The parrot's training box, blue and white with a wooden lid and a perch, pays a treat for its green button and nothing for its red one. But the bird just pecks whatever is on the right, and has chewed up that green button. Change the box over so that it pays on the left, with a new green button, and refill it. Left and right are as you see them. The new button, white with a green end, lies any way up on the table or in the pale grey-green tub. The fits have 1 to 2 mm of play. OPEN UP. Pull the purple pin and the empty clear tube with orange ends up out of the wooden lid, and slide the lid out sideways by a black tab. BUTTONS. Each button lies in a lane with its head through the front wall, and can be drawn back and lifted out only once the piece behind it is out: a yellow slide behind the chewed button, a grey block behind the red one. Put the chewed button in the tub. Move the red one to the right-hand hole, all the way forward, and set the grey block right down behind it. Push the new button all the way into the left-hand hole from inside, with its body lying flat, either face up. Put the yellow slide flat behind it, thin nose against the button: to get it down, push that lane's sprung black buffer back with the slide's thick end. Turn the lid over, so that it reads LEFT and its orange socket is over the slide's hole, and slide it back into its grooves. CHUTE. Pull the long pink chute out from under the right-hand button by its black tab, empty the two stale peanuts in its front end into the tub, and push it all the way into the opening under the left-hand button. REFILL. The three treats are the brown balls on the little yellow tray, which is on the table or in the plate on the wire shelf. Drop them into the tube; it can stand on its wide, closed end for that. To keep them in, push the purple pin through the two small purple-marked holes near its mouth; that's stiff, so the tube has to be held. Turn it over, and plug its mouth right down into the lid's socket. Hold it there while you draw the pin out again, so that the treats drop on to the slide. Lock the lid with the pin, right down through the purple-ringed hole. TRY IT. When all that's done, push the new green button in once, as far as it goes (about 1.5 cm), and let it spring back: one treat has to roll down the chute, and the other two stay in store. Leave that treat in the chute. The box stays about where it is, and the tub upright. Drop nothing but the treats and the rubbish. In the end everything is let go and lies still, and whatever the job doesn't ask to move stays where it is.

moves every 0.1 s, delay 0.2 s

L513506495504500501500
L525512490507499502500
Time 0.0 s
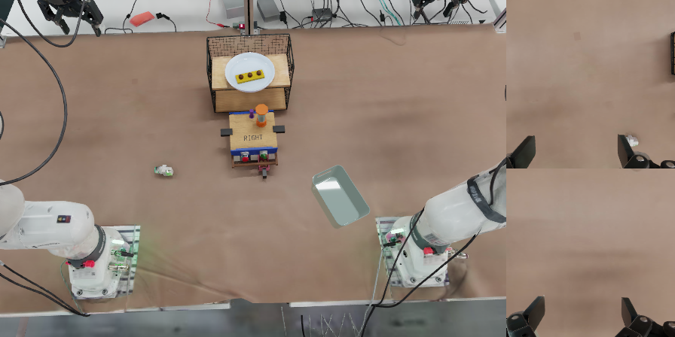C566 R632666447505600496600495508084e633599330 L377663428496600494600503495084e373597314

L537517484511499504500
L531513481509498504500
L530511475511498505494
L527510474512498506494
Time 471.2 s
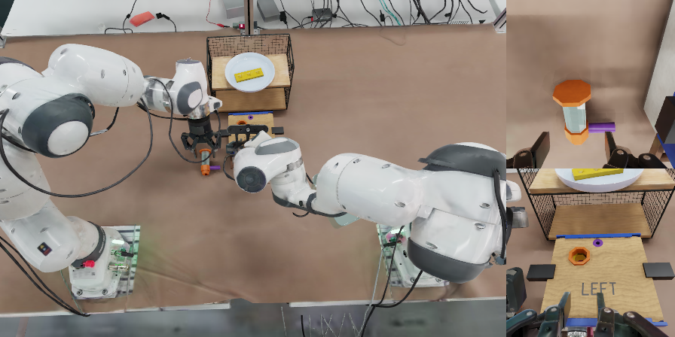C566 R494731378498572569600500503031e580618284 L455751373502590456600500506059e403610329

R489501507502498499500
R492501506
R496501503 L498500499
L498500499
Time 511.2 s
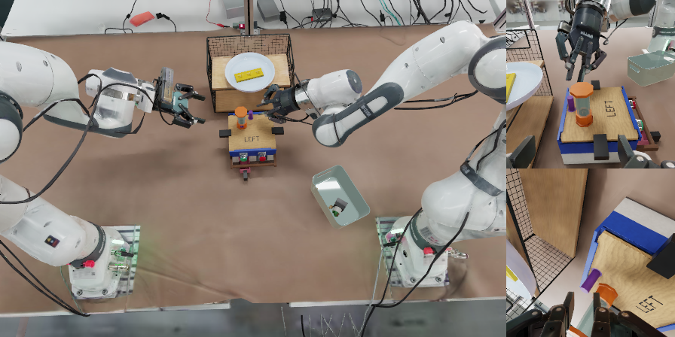C566 R504726406429568517532553421022e627618360 L461715399588548506506503400084e382598315

R496494491539464480495
R490493478526479478495
R489490476515490481495
R487485470511495480494
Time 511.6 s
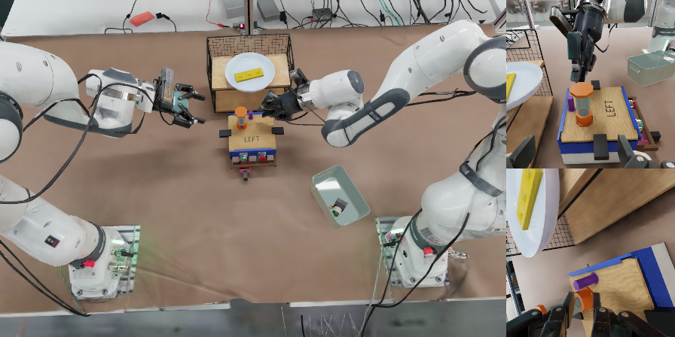C566 R505728404431570516566571475020e625618359 L461715399588548506506503400084e382598315

R491483469510498478495
R499486477508501482495
R499486473507501481495
R498487468506501480495
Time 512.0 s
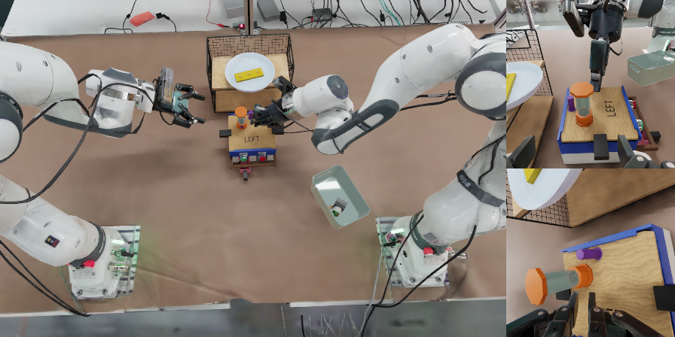C566 R499728393442580517580560490012e614611348 L461715399588548506506503400084e382598315

R501489475504502484495
R496487472504501484494
R493487470504500482495
R494489478504500485495
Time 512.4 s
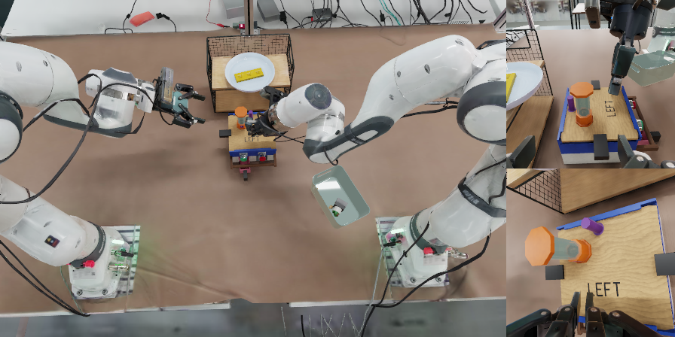C566 R497728383457588521589545496007e607605334 L461715399588548506506503400084e382598315

R490490475504500484500
R489492472504499482500
R492493478503500485500
R488500475503498484498e487506500
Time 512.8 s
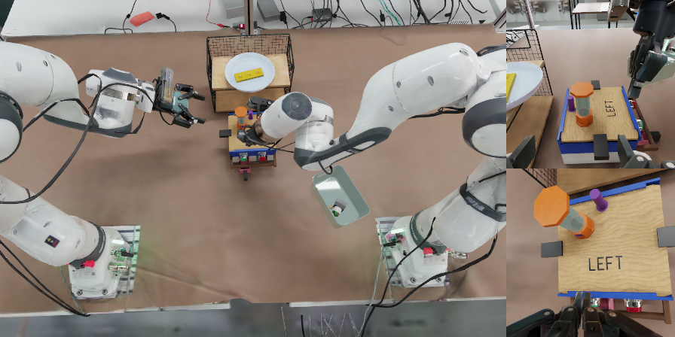C566 R495729373472593522596529500002e605604328 L461715399588548506506503400084e382598315

R487509473502497482498e479512507
R487522479501498483498
R486529486500499486498
R487530493499500490498
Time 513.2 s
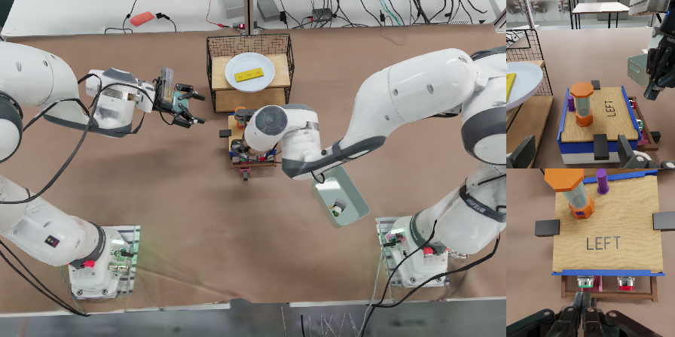C566 R494730365488596526599511505002e601605327 L461715399588548506506503400084e382598315

R490527498499501494498
R492521501500501497498
R494515502
R495507501
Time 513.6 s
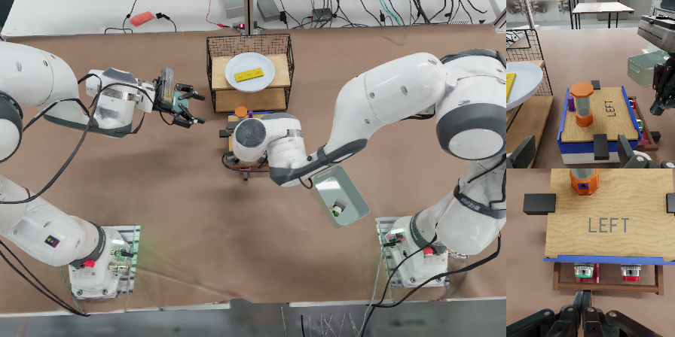C566 R492739361497597524600501508002e594610331 L461715399588548506506503400084e382598315

R494503500
R493502499
R493503499
R493506499
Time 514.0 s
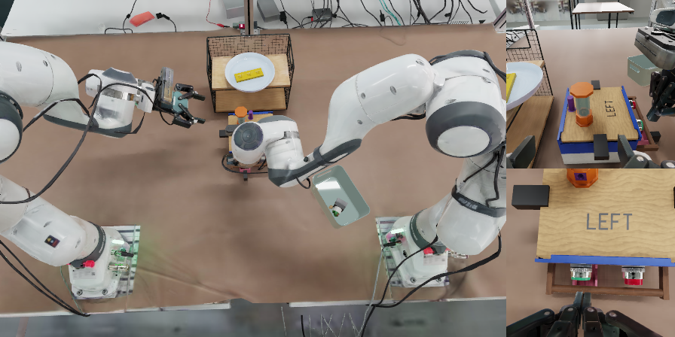C566 R493744362499597525600499508002e592612333 L461715399588548506506503400084e382598315

R492507499
R492506500
R492502500
R492499500
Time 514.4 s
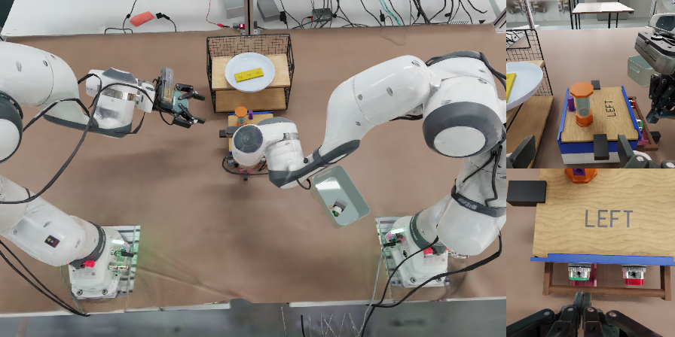C566 R493746362499597525600499508002e591613333 L461715399588548506506503400084e382598315

R492497500
R492496499
R492496499
R493497499
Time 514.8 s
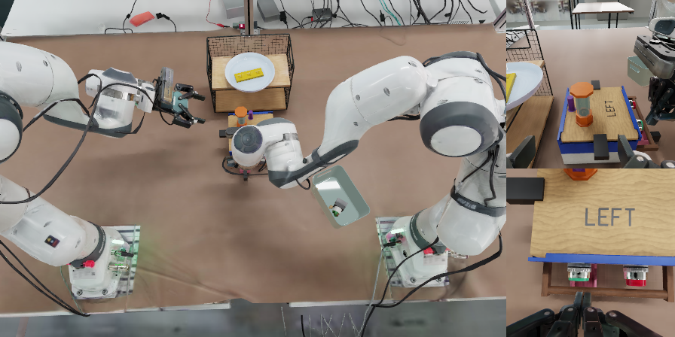C566 R493747362499597525600499508002e590614334 L461715399588548506506503400084e382598315

R496499500
hold
hold
hold
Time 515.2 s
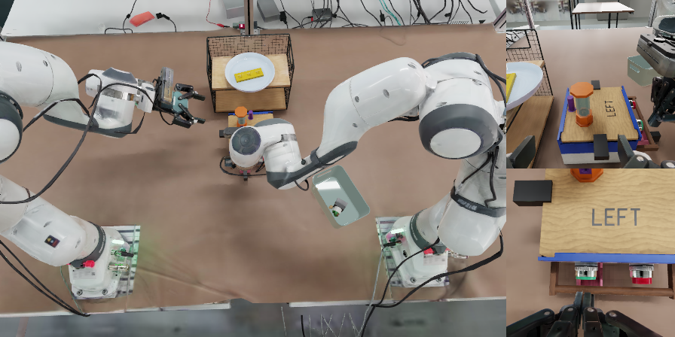C566 R491746361498597526600500507002e590614333 L461715399588548506506503400084e382598315

hold
hold
hold
hold
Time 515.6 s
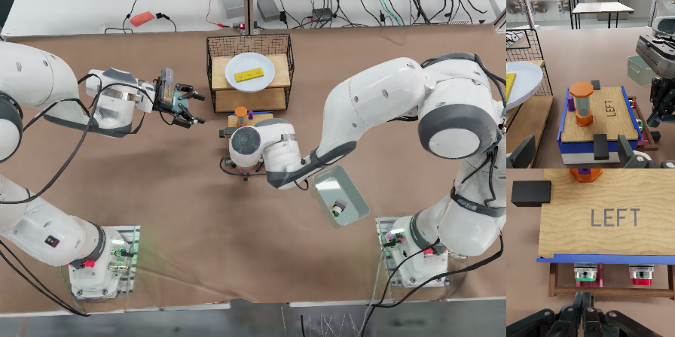C566 R491746362498597526600500506002e590614333 L461715399588548506506503400084e382598315

R500500503
R500501506
R500502508500501500498
R501503510
R501502512
R500502513
R500501510
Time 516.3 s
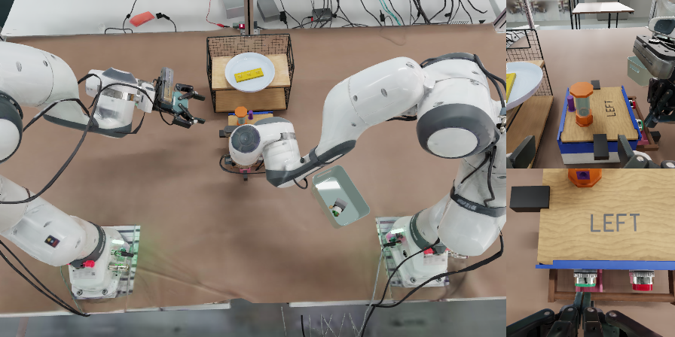C566 R491747364498597526600500505002e589615333 L461715399588548506506503400084e382598315

R500500510
R500500510
R501500511
R501500513
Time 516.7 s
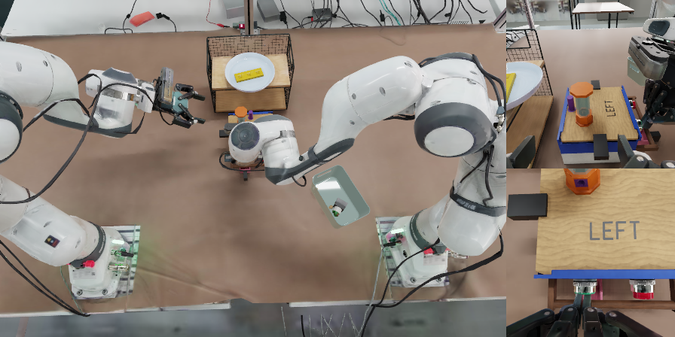C566 R491747366499597526600500504002e589615334 L461715399588548506506503400084e382598315

R501500516
R501500517
R501500516
R501500515
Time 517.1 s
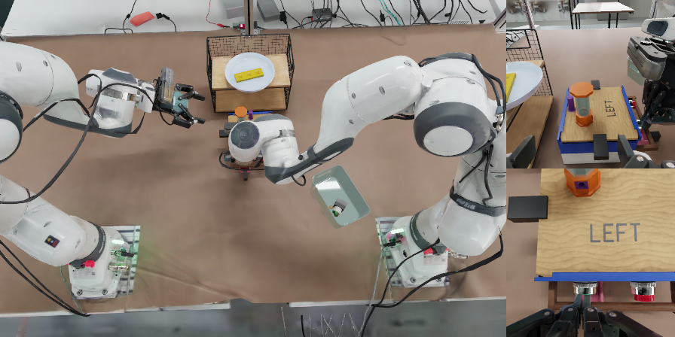C566 R490747367498597526600501504002e589616335 L461715399588548506506503400084e382598315

R501500512
R502499511
R502499511
R502499511
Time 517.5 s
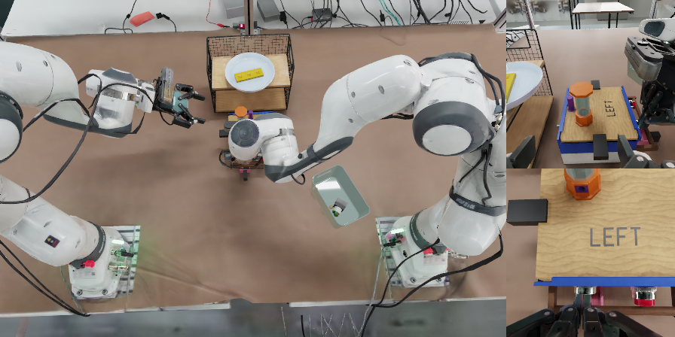C566 R490747368498597526600501504002e589616335 L461715399588548506506503400084e382598315

R501499511
R501500507
hold
hold
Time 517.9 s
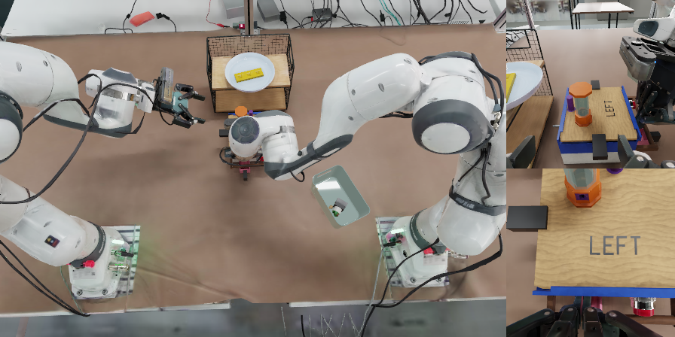C566 R490747370498597526600500505002e589616336 L461715399588548506506503400084e382598315

hold
hold
hold
hold
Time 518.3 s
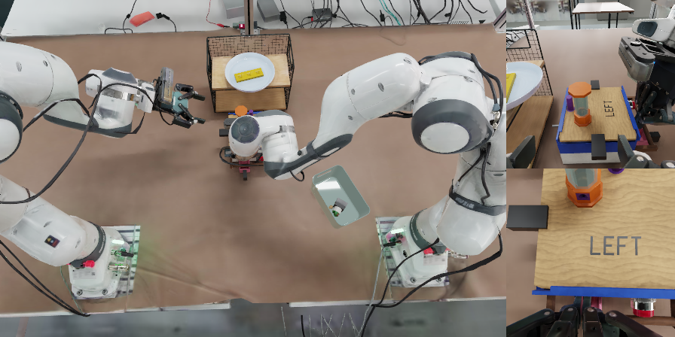C566 R490747370498597526600500506002e589616336 L461715399588548506506503400084e382598315

hold
hold
hold
hold
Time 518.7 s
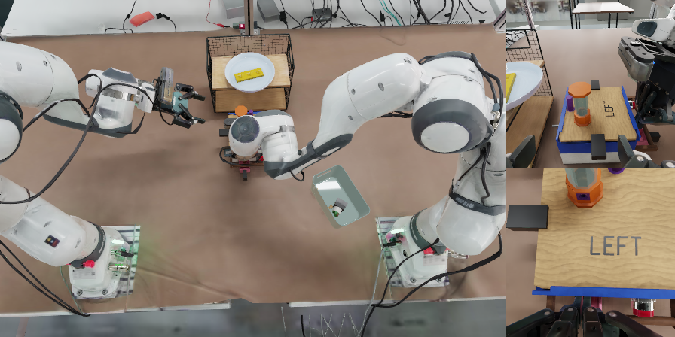C566 R490747370498597526600500506002e589616336 L461715399588548506506503400084e382598315

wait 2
R501499493
R501499487
R501499480
R501499473
R502495469
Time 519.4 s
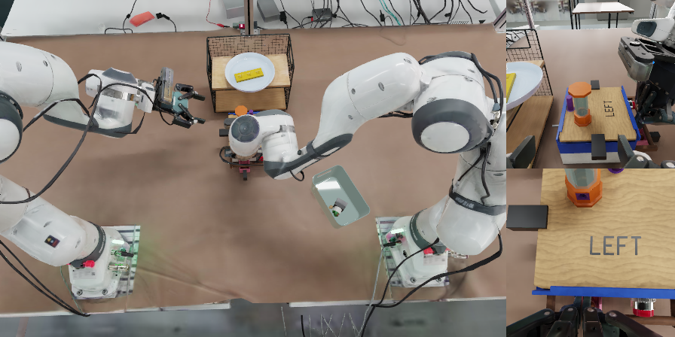C566 R490747370498597525600500506002e589616336 L461715399588548506506503400084e382598315

R503490467
R504476471
R506464475
R509446479501502499540
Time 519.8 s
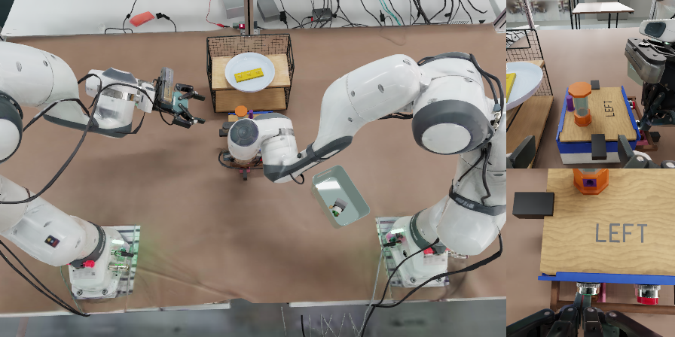C566 R489747366498597524600501507002e589616335 L461715399588548506506503400084e382598315

R510434481501501498540
R512447482501500498540
R512466483502500498540
R511486483501500499540
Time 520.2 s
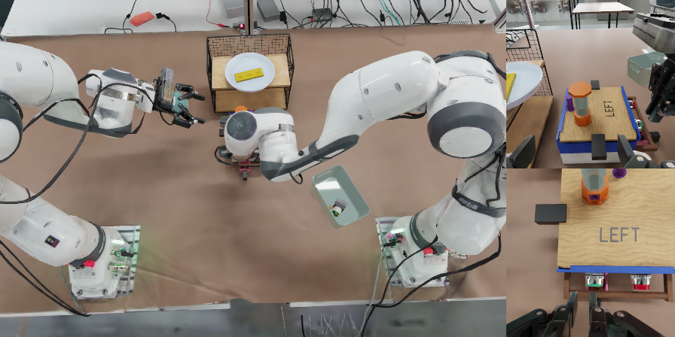C566 R488734365498597524600501505021e593612332 L461715399588548506506503400084e382598315

R511500481500500498540
R511504481499500498531
R509502481499500499518
R507499484499500499505
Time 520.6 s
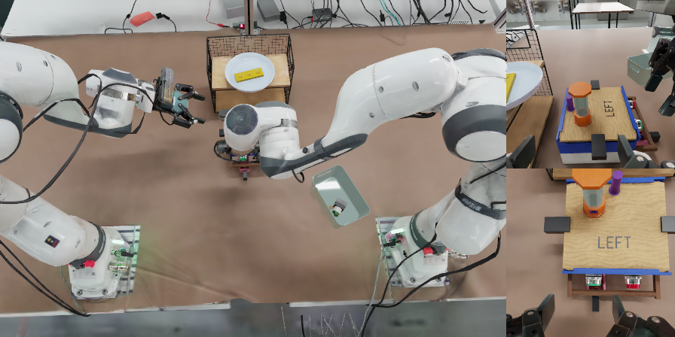C566 R489728365498597526600501505072e596608329 L461715399588548506506503400084e382598315

R505496489
R504494495
R503495498
R501497500
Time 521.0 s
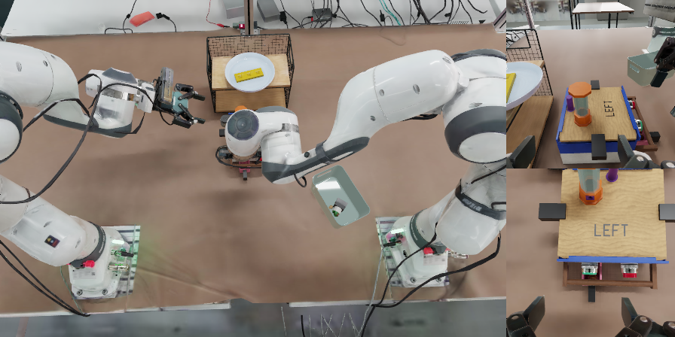C566 R490729361499597524600500506084e596608328 L461715399588548506506503400084e382598315

hold
hold
R499502500
R499502500
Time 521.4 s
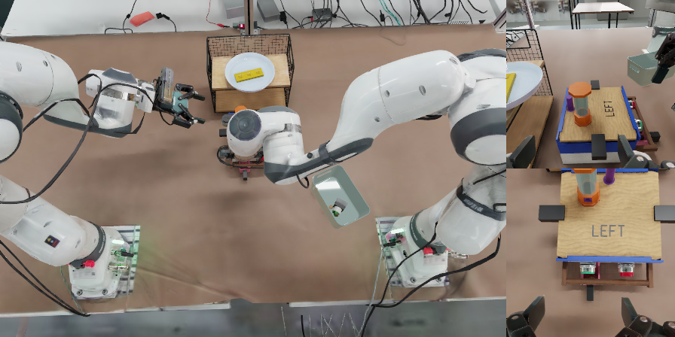C566 R491727360499597525600500506084e598607327 L461715399588548506506503400084e382598315

R498502500
R498502500
R498502501
R498502501
R498502501
R498502501
R498502501
R498502501
R498502501
R498501500
R497501500
R497500500
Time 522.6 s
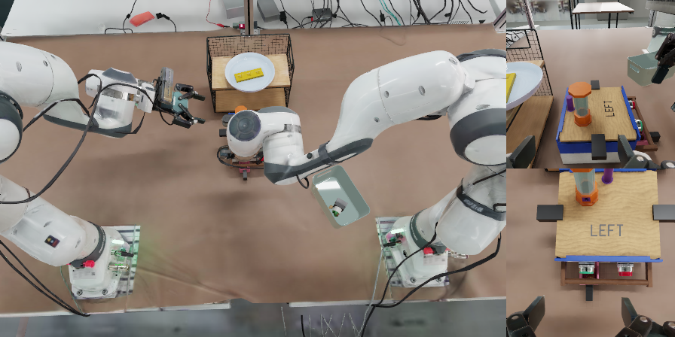C566 R492728360499597525600499505084e597607327 L461715399588548506506503400084e382598315

R497500501
R497499501
R498499501
hold
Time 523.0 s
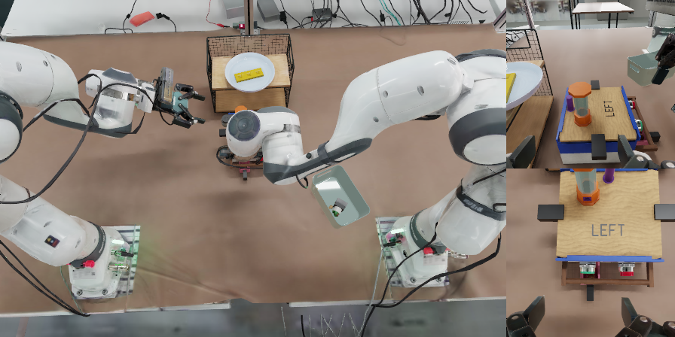C566 R491728360499597525600500505084e597607327 L461715399588548506506503400084e382598315

done
